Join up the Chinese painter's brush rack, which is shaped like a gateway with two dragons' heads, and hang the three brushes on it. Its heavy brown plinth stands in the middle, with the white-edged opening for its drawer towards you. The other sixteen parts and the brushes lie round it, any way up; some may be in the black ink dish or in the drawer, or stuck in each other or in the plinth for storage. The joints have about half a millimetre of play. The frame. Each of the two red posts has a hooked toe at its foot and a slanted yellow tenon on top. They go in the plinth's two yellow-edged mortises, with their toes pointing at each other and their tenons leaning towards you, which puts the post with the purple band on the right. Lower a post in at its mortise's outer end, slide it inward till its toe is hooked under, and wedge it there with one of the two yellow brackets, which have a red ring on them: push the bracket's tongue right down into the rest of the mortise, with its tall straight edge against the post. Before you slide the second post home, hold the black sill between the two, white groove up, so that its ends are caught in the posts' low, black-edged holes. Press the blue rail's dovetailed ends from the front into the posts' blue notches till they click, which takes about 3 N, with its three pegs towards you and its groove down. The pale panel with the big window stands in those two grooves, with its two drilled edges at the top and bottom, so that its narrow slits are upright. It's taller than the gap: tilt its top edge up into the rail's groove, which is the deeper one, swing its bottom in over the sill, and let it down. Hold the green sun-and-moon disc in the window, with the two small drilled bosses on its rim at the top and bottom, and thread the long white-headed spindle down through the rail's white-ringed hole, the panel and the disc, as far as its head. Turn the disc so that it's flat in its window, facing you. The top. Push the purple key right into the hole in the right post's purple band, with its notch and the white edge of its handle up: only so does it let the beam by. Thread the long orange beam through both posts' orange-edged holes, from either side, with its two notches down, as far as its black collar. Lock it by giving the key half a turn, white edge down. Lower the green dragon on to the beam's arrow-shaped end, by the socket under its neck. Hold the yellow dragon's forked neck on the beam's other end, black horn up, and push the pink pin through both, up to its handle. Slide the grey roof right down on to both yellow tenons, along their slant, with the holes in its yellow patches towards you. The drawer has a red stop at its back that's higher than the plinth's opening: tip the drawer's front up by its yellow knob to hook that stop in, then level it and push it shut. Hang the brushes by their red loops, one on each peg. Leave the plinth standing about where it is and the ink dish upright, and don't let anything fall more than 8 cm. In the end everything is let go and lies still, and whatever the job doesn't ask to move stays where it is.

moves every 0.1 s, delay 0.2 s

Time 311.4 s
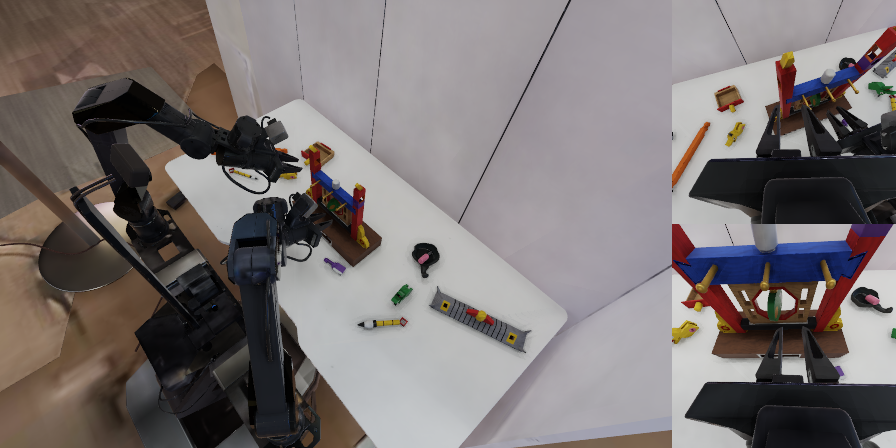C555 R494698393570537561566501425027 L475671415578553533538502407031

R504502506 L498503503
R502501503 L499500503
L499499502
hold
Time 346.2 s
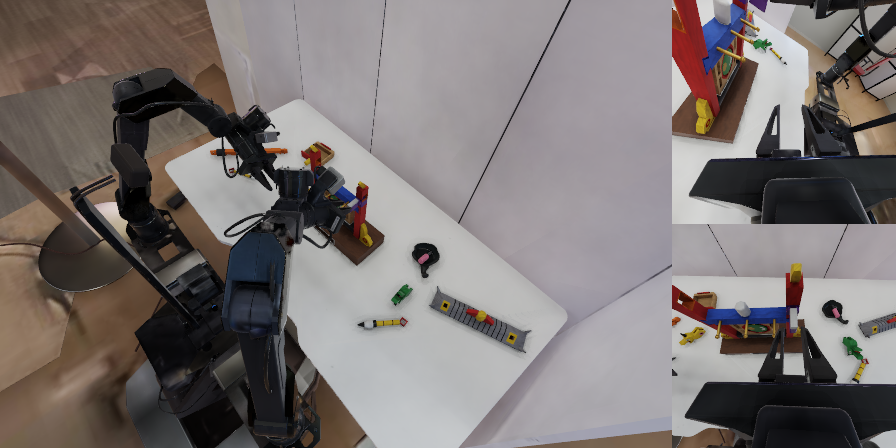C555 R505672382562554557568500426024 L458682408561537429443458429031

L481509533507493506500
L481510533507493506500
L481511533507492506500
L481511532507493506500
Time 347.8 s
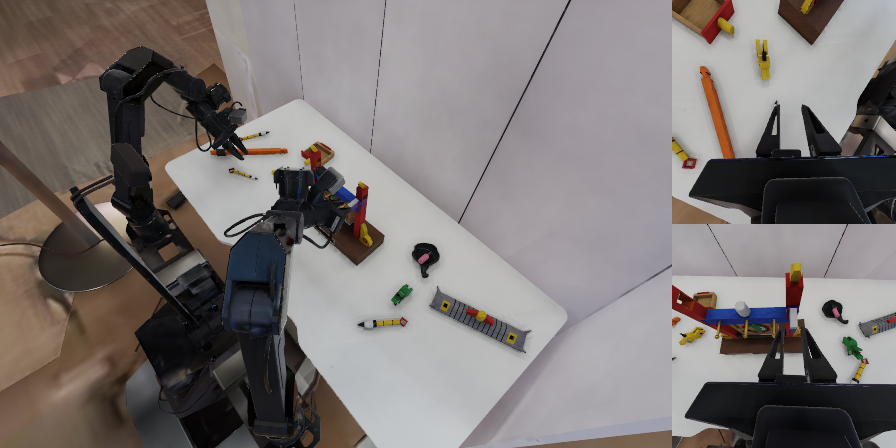C555 R505672382562554557568500426024 L426701455558577473484479404031

L481514533508494505500
L480515532507494506500
L482516531507494506500
L484514527507494505500
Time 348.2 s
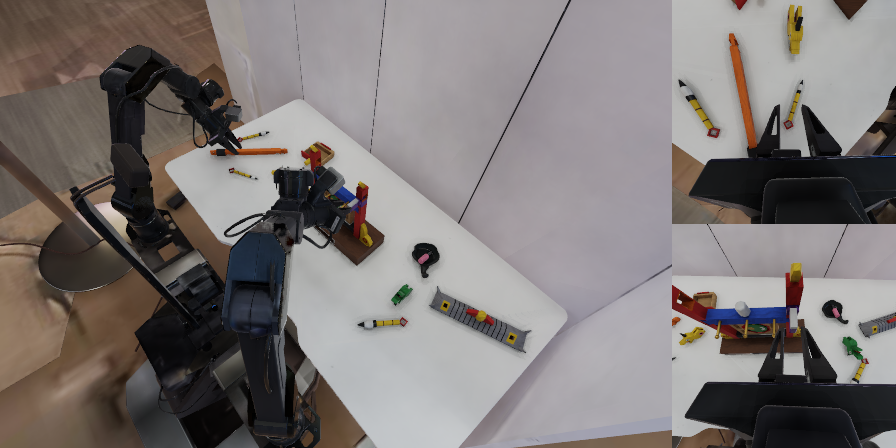C555 R505672382562554557568500426024 L419706467554583486494488401031

L487512523505495504500
L489510518504496503500
L492509514503497503500
L495508511503498502500
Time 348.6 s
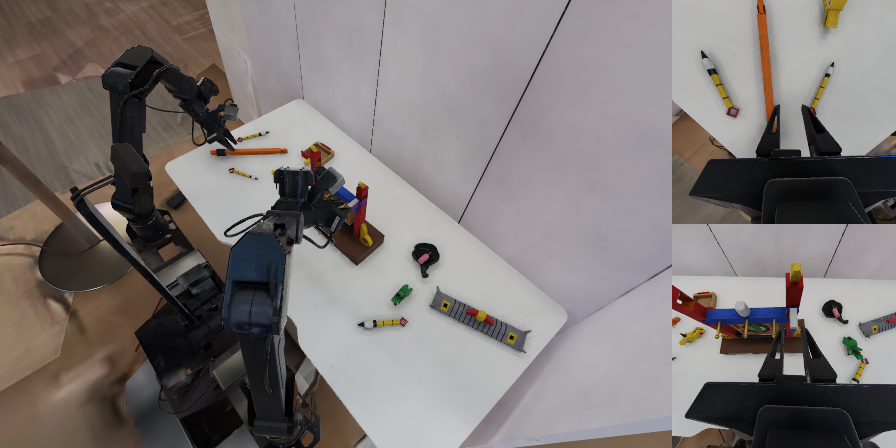C555 R505672382562554557568500426024 L414711475550587496501495400031

L496507509502498502500
L496507508
L497507507501498502500
L498506508
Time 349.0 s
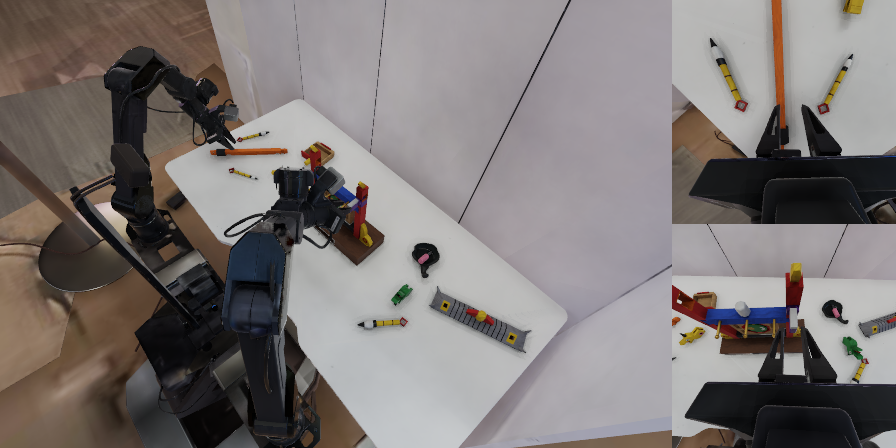C555 R505672382562554557568500426024 L412714478548588499503497400031

L498505508502499501500
L497506508502498501500
L498504506
L499502502
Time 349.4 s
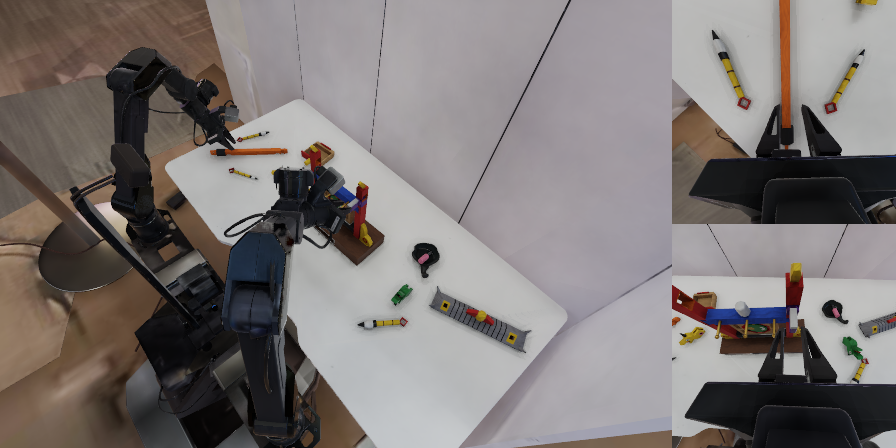C555 R505672382562554557568500426024 L411715481547588502505500400031

hold
hold
hold
hold
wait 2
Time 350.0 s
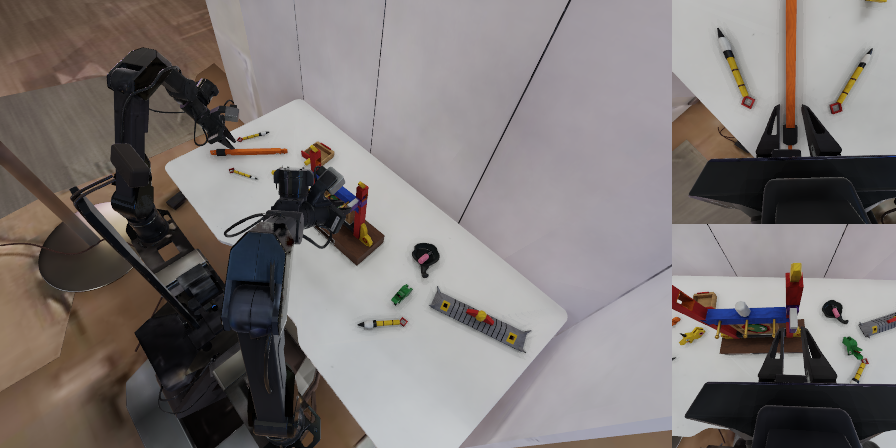C555 R505672382562554557568500426024 L411716482546589503505501400031

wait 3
L502504500498500499500
L504507500497500498500
L505508500497500498500
L505503501
L505502502499501498500
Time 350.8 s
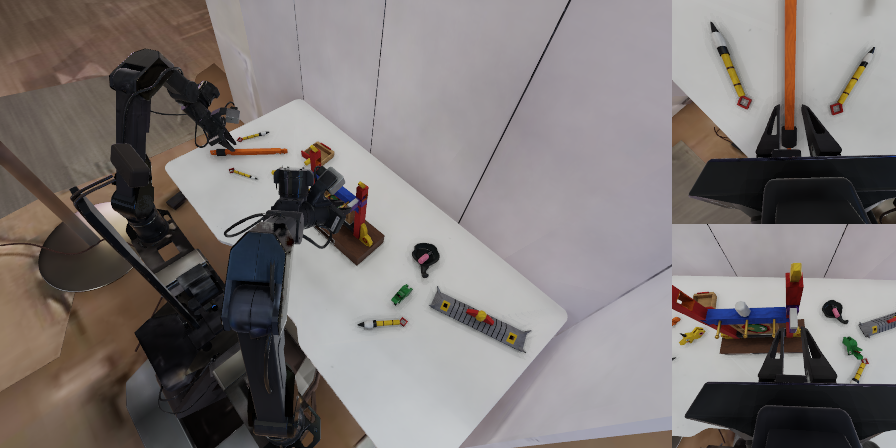C555 R505672382562554557568500426024 L411719481546589500506497400031

L505503501
L505506500498501498500
L505505500498501498500
L504503500
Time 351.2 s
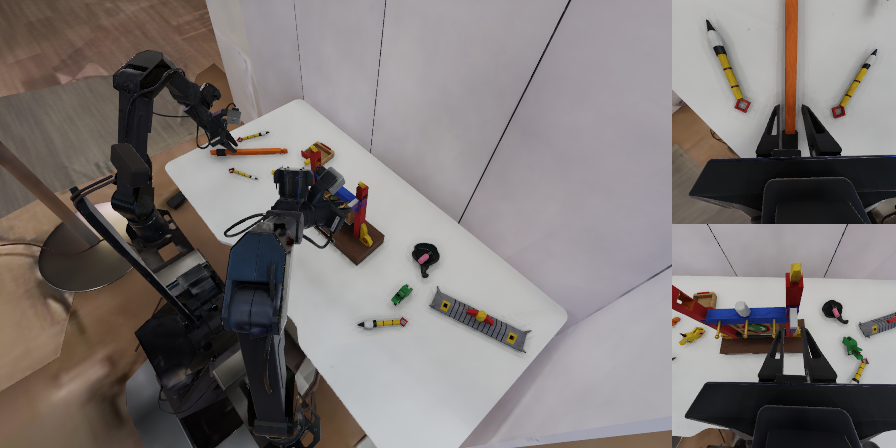C555 R505672382562554557568500426024 L412720482548588499506495400031

L503500501
L503498501
L503498501
L503498500
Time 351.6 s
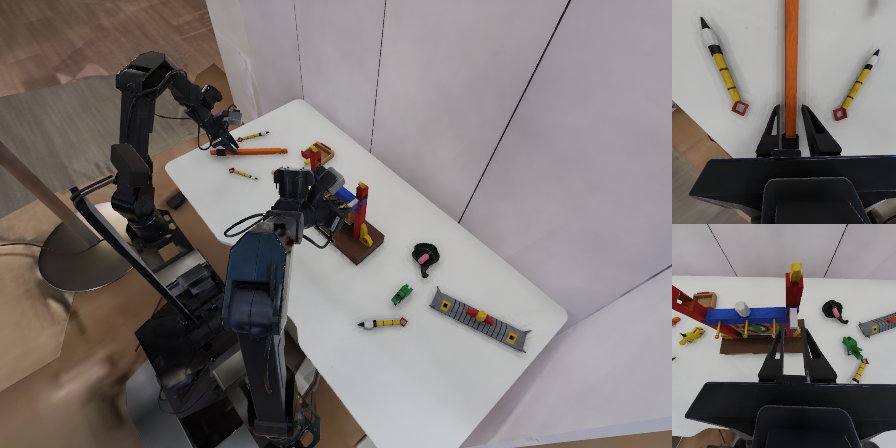C555 R505672382562554557568500426024 L413721482548588498506494400031

L503498500
L502499500
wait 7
L501500500501500501500
L502500500502500502500
L503503499
L502506499
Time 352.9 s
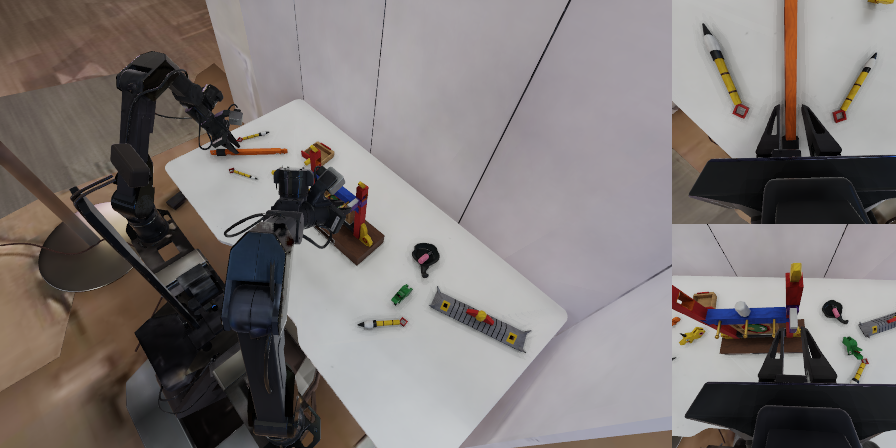C555 R505672382562554557568500426024 L414721482549587498505495400031

L501508498
L501508499
L502510498
L502508498
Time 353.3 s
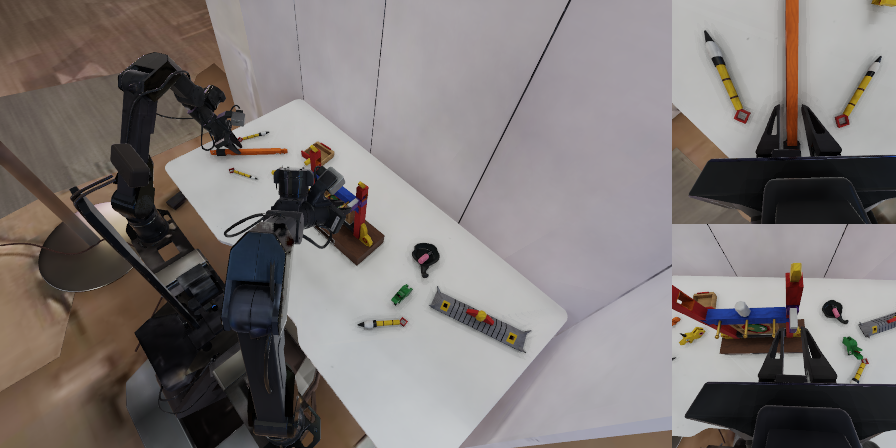C555 R505672382562554557568500426024 L416722482549587499505496400031

L500506498499500502469
L498503499499499502469
L498502499499499501482
L498502500499499501487
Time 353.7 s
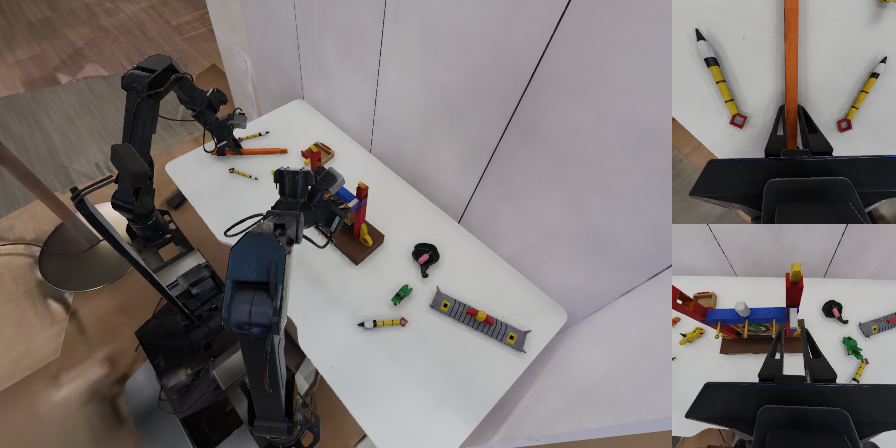C555 R505672382562554557568500426024 L416724482548588498505496400014

L499502500499500501487
L499501500500500501487
L499501500
L499501500
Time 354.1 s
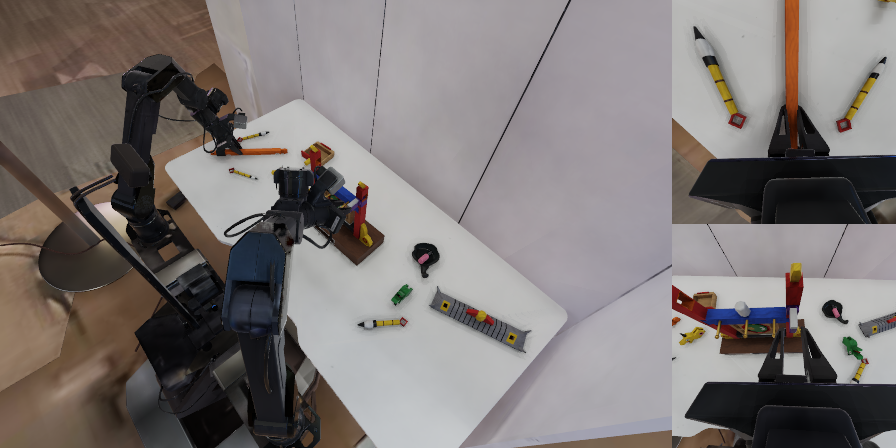C555 R505672382562554557568500426024 L416724482548588498505495400014

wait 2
R492496504501498504500 L500488500
R485491508502496508500 L501474501
R477491515504493513510 L504468491499503497490
R472495519504492516510 L510465485500505493490
R474499518503493514506 L512469475499507492490
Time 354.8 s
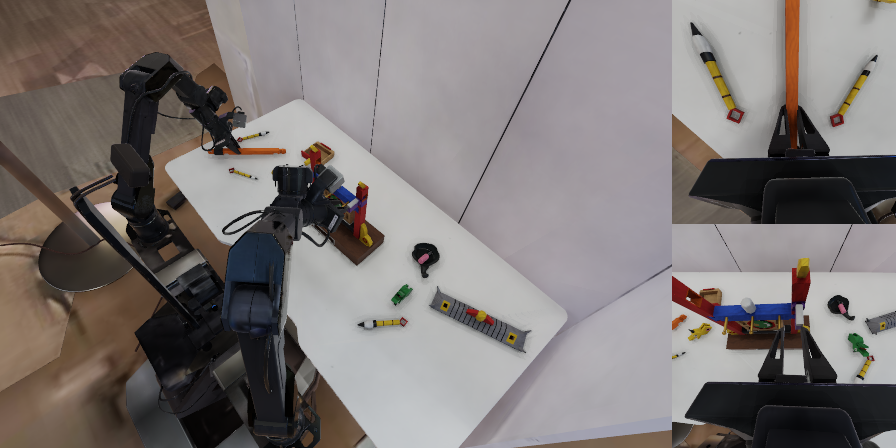C555 R501671385554559560570508429028 L416719480546589497505494400014

R477500517502494512500 L513471470498508493490
R481501513502495511500 L512475473498507493490
R481500513503494511500 L512475473498508493490
R480501514503494512500 L512475470498508493490
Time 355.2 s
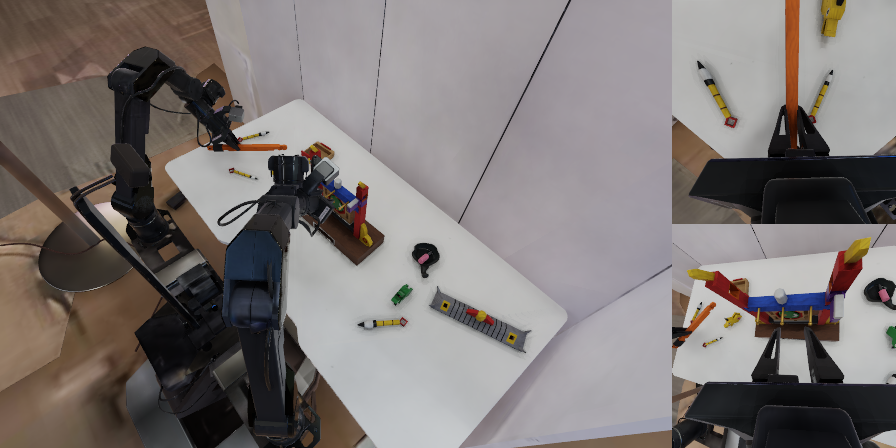C555 R492671391537565566573524436033 L420709471553585491496492400014

R482502514502495510500 L512477471498507493490
R481501514502495510500 L512477471498508492490
R479501515503494512500 L512477469498509492490
R481501514503495511500 L511479471498508493490
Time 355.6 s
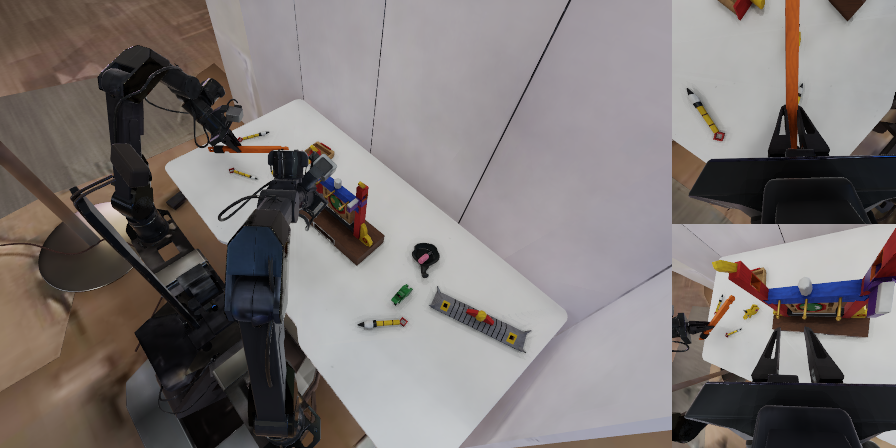C555 R485672396521568571572537442033 L423702461557580483486490402014

R482502514502495510500 L511478470498508493490
R479502516503494511500 L512477468497508492490
R481502514503495511500 L512479470498508493490
R481503514502495511500 L511479470498508493490
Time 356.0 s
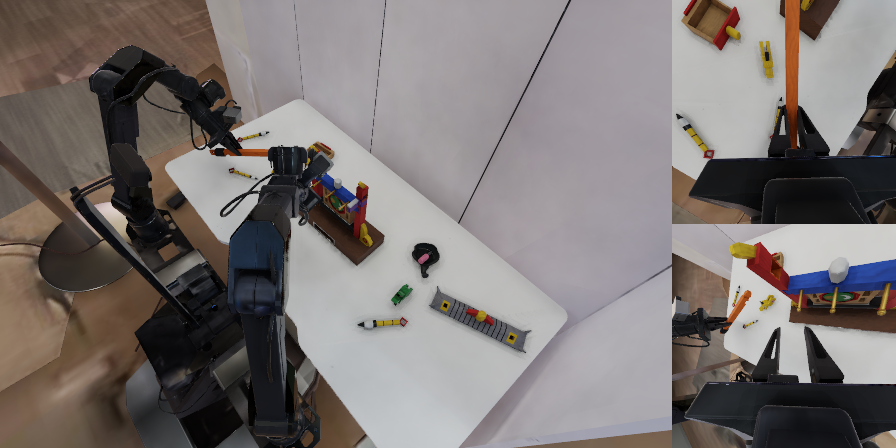C555 R477673401505567574569551449033 L427695450561575475475488404014

R480502515503494511500 L512478467497508492490
R481502515503494510500 L511479469497508492490
R478503516503494512500 L506487482499505495490
R474503520503493515500 L502494493
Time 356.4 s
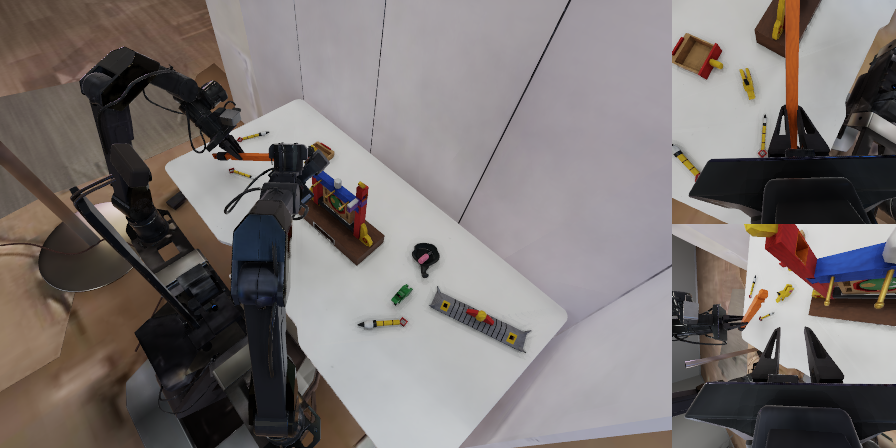C555 R470674406489565575564563455033 L432688439564569466464488407014

R471505522503492516500 L501496497
R471507522503492516500 L501496498
R471507522504492516500 L501496498
R471507522504492516500 L501496498
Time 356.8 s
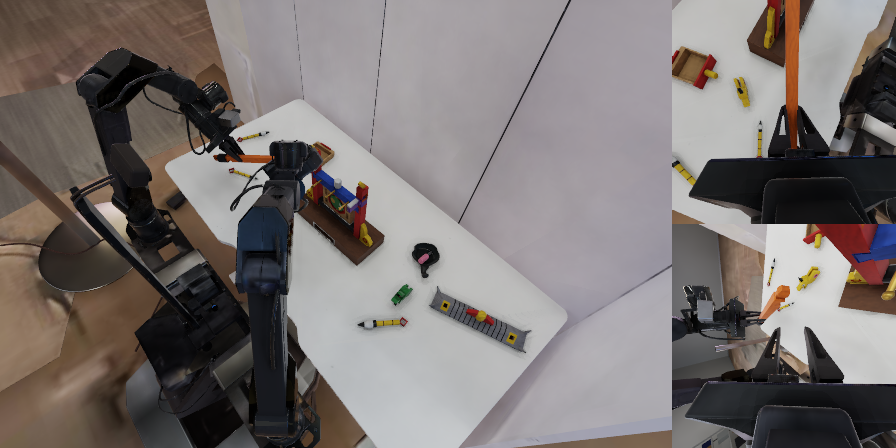C555 R459676414468557576552577464033 L432688437564569465463488408014

R471507522503492515500 L501496499
R474507520503493513500 L501498499
R480505516503495510500
R484504512502496507500
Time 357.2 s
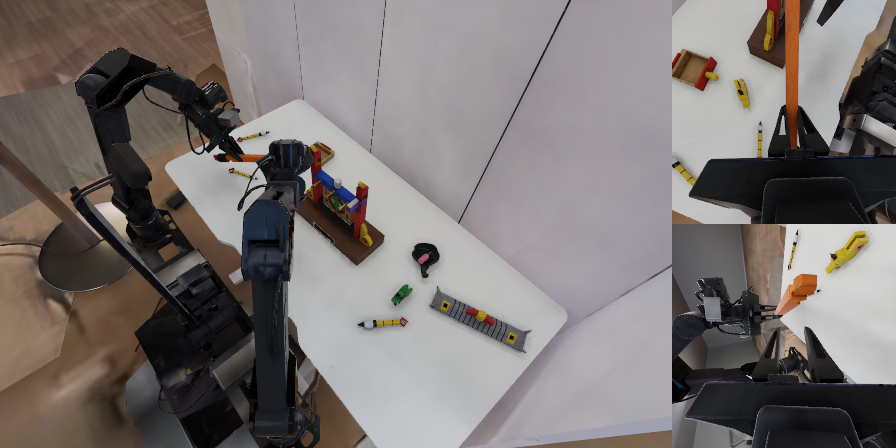C555 R449678422450545574537589472033 L432687437565568465463488408014

R486503511502497506500
R487502510502497505500
R489502508501497504500
R491501506501498503500
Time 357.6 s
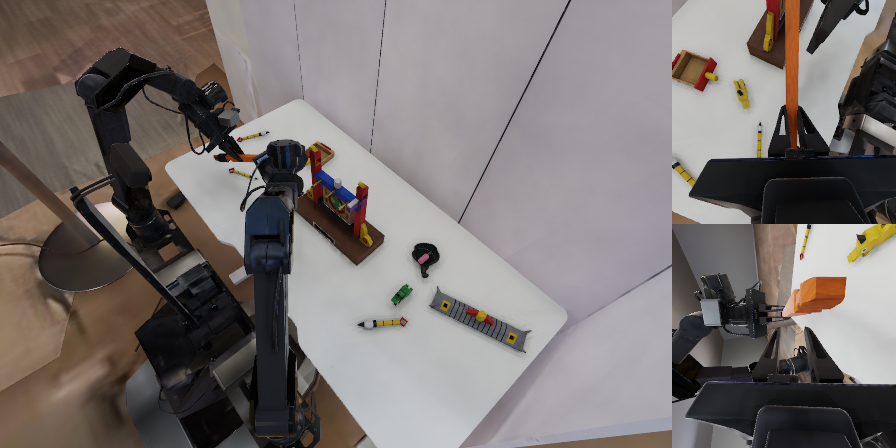C555 R444680426443538573530592475033 L432687437565568465462488408014

R492500505502498502500
R492500505501498502500
R492500505501498503500
R493500505501499503500
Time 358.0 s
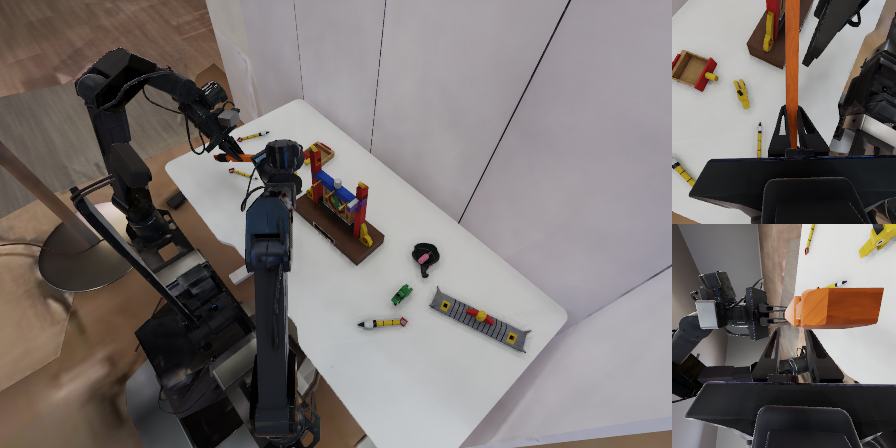C555 R441681428440536572527593476033 L432687437565568465462488408014

R495500503
R496499501
R498498501
R498498500
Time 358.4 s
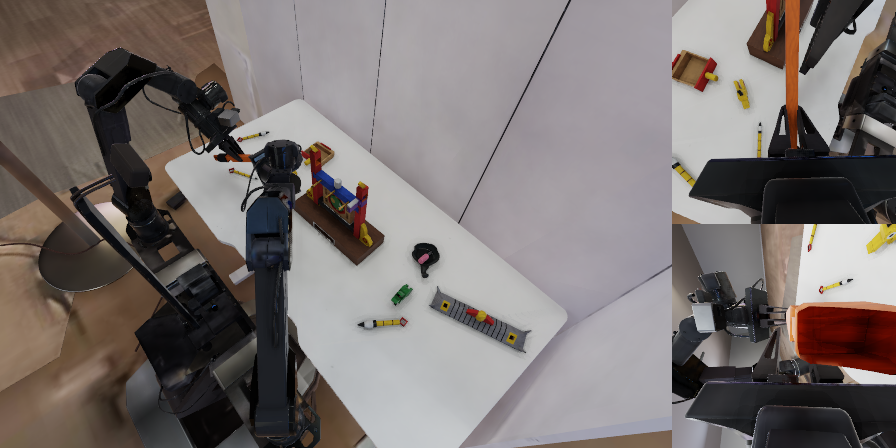C555 R440681429439534572525594477033 L432687437565568465462488408014

R498498500
R498498500
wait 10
R496503505
R493506509499500499500
R493508509
